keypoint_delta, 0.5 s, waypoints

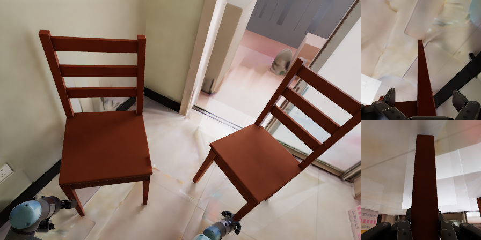R 549 1278 421, 71 53 47, -56 2 83, 35. L -364 1038 372, 0 88 47, -100 2 -4, 88. Camera 1447, 12 74 67, 99 -16 0

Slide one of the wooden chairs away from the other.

R656491461451501572483499507 L500500500496500500505500500
